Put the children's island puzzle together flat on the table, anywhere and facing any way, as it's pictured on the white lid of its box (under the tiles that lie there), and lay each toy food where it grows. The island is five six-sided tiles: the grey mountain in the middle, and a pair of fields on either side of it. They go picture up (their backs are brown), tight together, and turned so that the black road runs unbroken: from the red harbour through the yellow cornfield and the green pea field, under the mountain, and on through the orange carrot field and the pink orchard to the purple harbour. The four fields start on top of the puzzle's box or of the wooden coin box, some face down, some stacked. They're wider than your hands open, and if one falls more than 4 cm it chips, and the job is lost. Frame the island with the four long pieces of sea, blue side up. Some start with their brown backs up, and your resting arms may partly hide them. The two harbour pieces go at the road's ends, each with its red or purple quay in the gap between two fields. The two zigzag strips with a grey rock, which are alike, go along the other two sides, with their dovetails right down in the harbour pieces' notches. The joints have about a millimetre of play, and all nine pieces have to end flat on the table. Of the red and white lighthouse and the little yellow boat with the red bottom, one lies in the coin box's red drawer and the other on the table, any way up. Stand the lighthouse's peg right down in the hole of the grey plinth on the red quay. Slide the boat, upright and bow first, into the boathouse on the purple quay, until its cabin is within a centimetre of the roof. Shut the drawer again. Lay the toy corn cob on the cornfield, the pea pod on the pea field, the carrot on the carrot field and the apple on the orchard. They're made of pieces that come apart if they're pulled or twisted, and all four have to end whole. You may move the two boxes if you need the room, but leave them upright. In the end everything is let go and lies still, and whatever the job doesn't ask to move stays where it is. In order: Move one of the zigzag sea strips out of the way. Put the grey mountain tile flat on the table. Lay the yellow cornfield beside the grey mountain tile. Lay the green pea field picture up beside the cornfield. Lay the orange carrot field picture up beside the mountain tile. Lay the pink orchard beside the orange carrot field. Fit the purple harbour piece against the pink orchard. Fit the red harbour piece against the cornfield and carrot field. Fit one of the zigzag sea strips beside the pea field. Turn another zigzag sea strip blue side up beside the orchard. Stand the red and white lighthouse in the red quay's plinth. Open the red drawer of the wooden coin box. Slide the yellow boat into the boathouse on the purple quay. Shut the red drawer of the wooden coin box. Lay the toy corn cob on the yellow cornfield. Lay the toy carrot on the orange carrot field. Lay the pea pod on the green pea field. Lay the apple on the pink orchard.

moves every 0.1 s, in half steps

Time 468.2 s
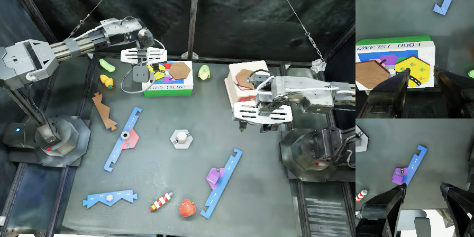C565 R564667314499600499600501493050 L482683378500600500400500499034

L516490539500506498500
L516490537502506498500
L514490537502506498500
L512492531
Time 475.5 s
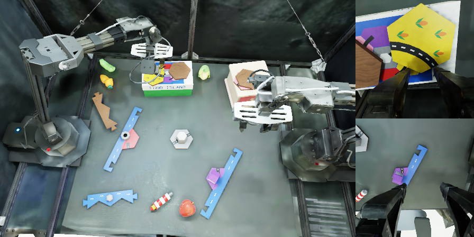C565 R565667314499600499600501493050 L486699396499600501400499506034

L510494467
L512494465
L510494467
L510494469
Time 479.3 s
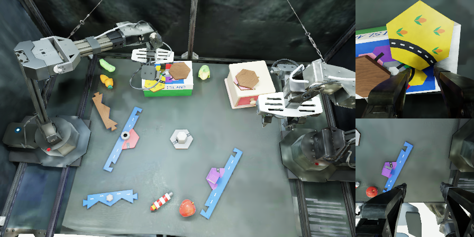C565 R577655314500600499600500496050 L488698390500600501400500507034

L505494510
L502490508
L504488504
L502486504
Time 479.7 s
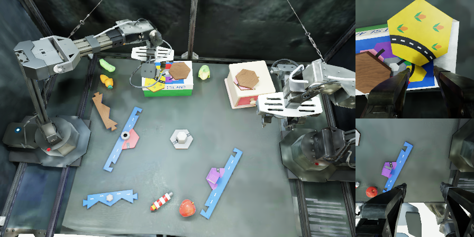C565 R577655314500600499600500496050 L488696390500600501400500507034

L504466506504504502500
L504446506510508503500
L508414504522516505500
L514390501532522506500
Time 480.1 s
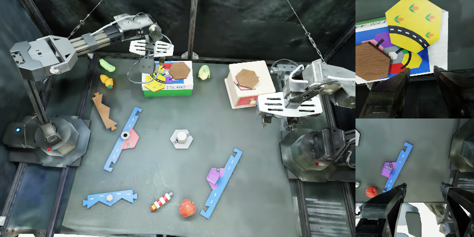C565 R577655314500600499600500496050 L487687392497600509401496511034

L534386496536526508500
L550390495536528508500
L568426494533526510500
L580458496531524512500
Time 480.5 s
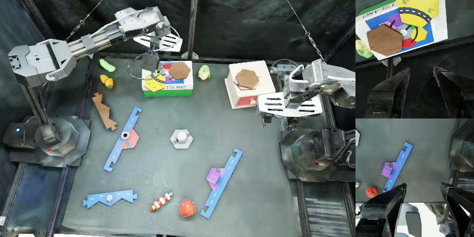C565 R577655314500600499600500496050 L495669392495595530403488523034

L574488496523520513500
L571500478523522519500
L568506462525522523500
L552506463517518517500
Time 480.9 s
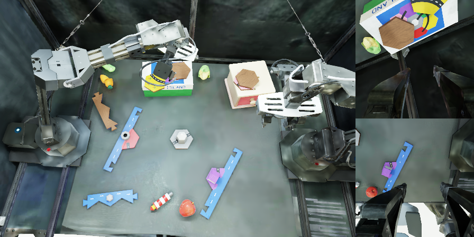C565 R577655314500600499600500496050 L506668388490590543408475531034

L521506449515518521500
L493504444518518529500
L473506437520520537500
L464500428522524537500
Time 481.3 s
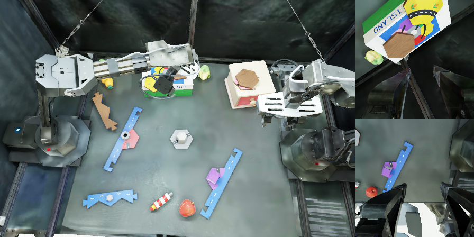C565 R577655314500600499600500496050 L504670379480582553417457536034

L460498434522522535500
L461504444522522537500
L465516452522520539505
L470522458522518539505
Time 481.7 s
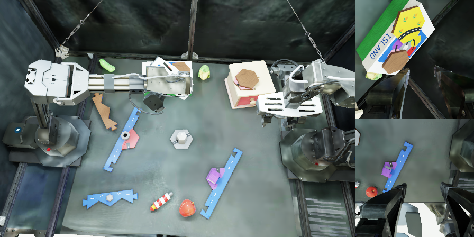C565 R577655314500600499600500496050 L497672369471570565433437538037

L474532467522516539500
L479542473522516541500
L487554483524514543500
L491560486524512545500
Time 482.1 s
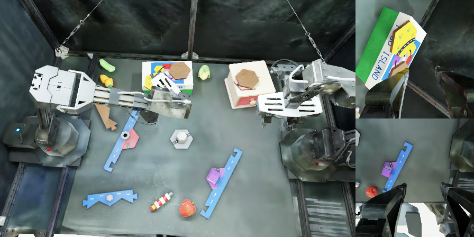C565 R577655314500600499600500496050 L494678365463554576451420534038

L496562492524512545500
L498562494526512545500
L498558496526512541500
L498552496522510537500
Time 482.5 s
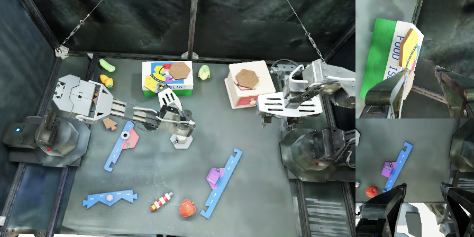C565 R577655314500600499600500496050 L493687365457534584472407524038

L500542496520508531500
L502528496513506521500
L500524496511506517500
L500524496511506517500
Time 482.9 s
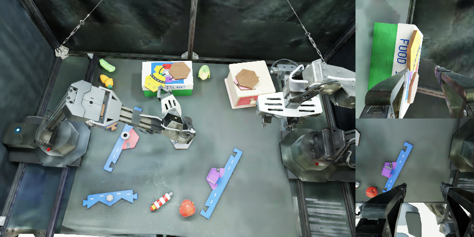C565 R577655314500600499600500496050 L493692365456524587482403518038

L500524496511506517500
L500522494511506517500
L500522494509506518500
L500522494509506518500
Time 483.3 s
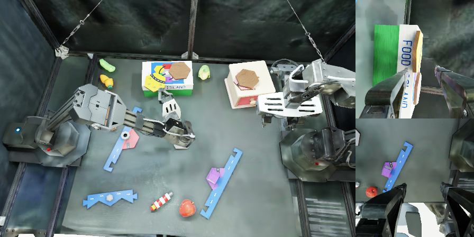C565 R577655314500600499600500496050 L493695365457518588488402514038

L500520496509506516500
L500514496507504512500
L500510494504504508500
L500506494504504508500
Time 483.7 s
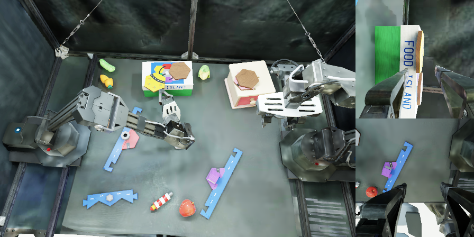C565 R577655314500600499600500496050 L493696365457514589491401512038

L500508494502502508500
L500508494502502508500
L500506496502502506500
L502504496
L502502498
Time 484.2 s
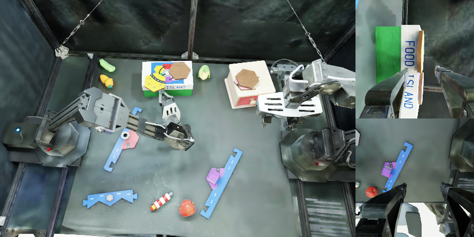C565 R577655314500600499600500496050 L493697365457513590493401511038

hold
hold
hold
L493504514
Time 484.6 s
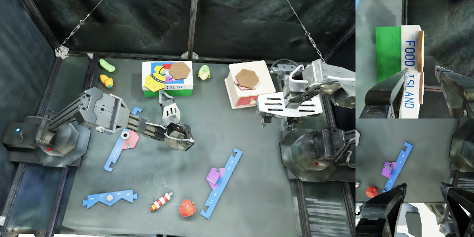C565 R577655314500600499600500496050 L493697365458512590494401511038

L485506529
L487506527
L486500531
L488498531
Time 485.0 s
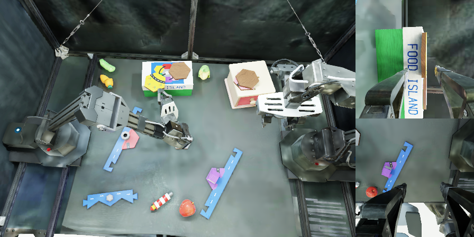C565 R577655314500600499600500496050 L491699368458511590496401511038

L488496531
L489494527
L489490525
L491488522
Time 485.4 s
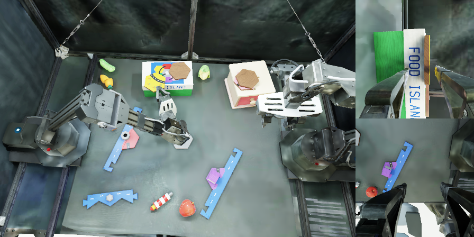C565 R577655314500600499600500496050 L489700372458511590497401511038

L493486516
L495488512500498496479
L496488508500498494479
L498488506500500494488
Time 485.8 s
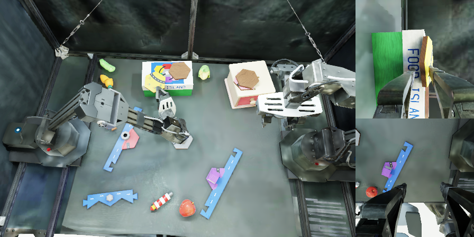C565 R577655314500600499600500496050 L489700372458511590497401511019

L498488506
L498488506
L498492506
L498496504
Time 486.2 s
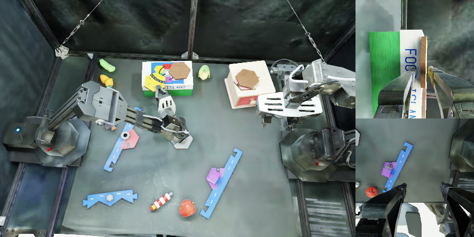C565 R577655314500600499600500496050 L489699373458512590495401511018

L498496502500498500494
L500492500500500500494
L500490500500500500492
L500490500500500500495
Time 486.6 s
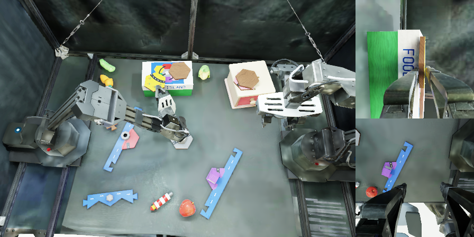C565 R577655314500600499600500496050 L489698373458512590494401511010

L500492500500500502490
L500494500500500502491
L498496500500500502492
L500498500500500502493
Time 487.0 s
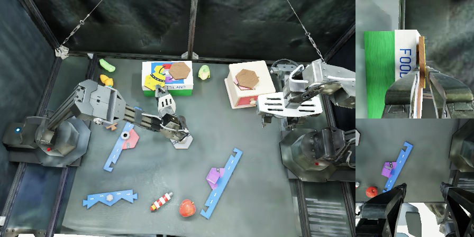C565 R577655314500600499600500496050 L489697373458512590494401510008

L500498498500500502493
hold
hold
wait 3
L502480498
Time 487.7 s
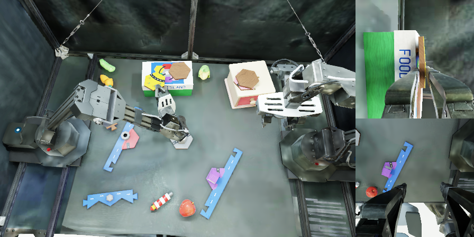C565 R577655314500600499600500496050 L489696373458512590495401510008

L502460498
L502442494494514500493
L503438490488528501493
L504454470484538503493
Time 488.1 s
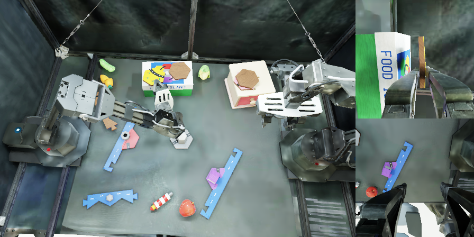C565 R577655314500600499600500496050 L488687373466515593498401515008

L505472452482544503493
L505488440482544503493
L503496438480544503493
L503500438480544505493
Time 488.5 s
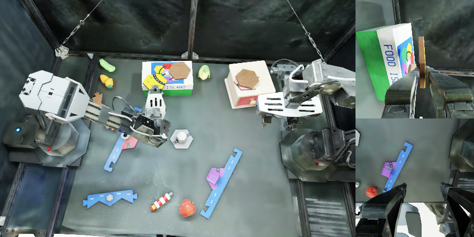C565 R577655314500600499600500496050 L488684363490526596505404526008

L501502438482544505493
L501506438482544507493
L503506438482544507493
L503510436482544505493
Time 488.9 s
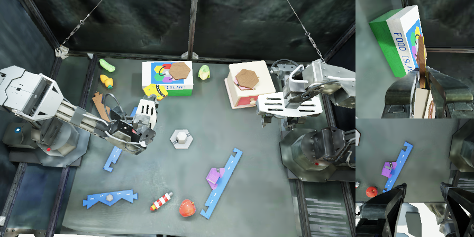C565 R577655314500600499600500496050 L488684353514536592516407534008

L503510436482544505493
L503518436482544507493
L503520436482544507493
L503532440482544507493
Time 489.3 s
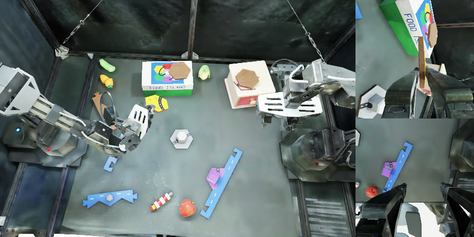C565 R577655314500600499600500496050 L488685342535546581528412538008

L503538442482544507493
L502550456482542507493
L502558464482544507493
L503566476482544509493
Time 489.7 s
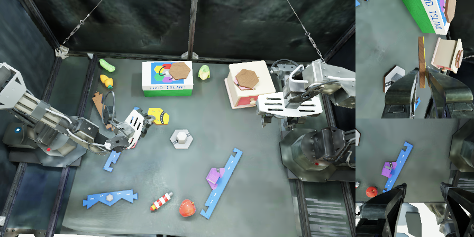C565 R577655314500600499600500496050 L489692334554556563540417538008

L503568486482542507493
L502568496482538507493
L500562498484532507493
L500554496488528507493
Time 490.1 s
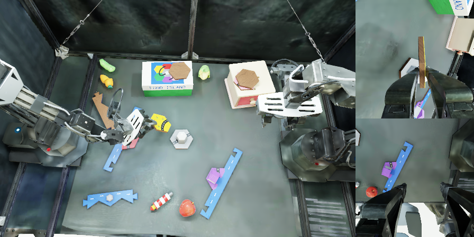C565 R577655314500600499600500496050 L489701333565562545550421536008

L498540496492518506493
L498536496496508506493
L496538498498502506493
L496540500500500506493
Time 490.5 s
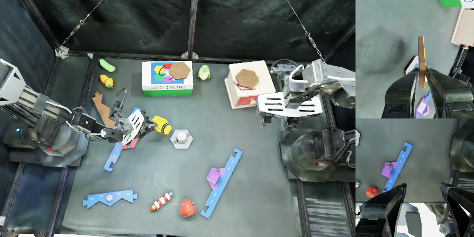C565 R577655314500600499600500496050 L490705333567562540552422535008

L494540500500500506493
L494538500500500506493
L494532500500500506493
L494532500500500506493
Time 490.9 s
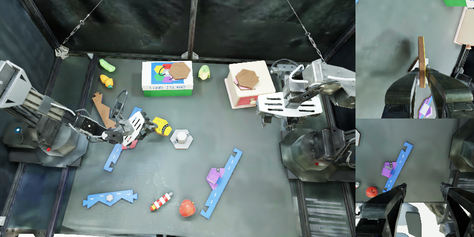C565 R577655314500600499600500496050 L490707333568562539552422534008

L494532502498498506493
L494528502498498506493
L494524502500498506493
L492522502500498506493
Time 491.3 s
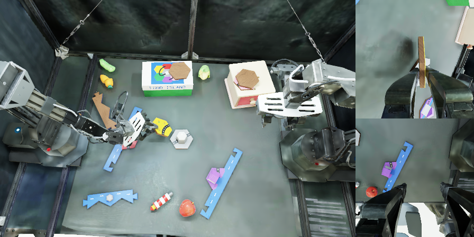C565 R577655314500600499600500496050 L490709333568562539552422534008

L492522502498498506493
L492522502498498506493
L494520500498498506493
L494514500
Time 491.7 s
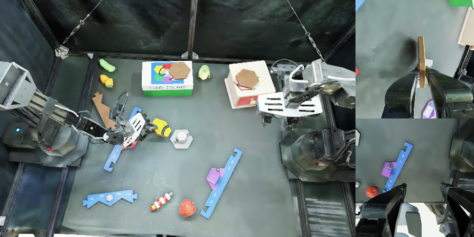C565 R577655314500600499600500496050 L489710333566564539554423534008

L496508500
L498506500
L500504500
hold
